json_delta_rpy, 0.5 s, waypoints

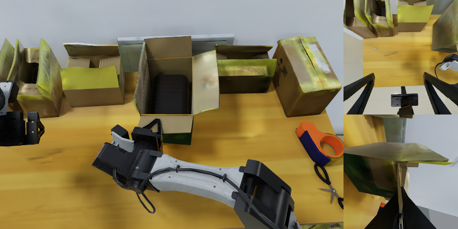R 345 43 195, 93 -31 -22, 25 5 97, 2. L 279 350 307, 45 -3 -89, 0 -100 3, 98. Camera -48 22 880, 52 -3 -85, -5 -100 0

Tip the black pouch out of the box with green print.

{"right": {"position": {"x": 1.1, "y": -0.9, "z": 2.0}, "rotation": {"roll": 0.5, "pitch": -1.2, "yaw": -0.9}, "grip": 0.00}, "left": {"position": {"x": 0.1, "y": 0.0, "z": 0.1}}}
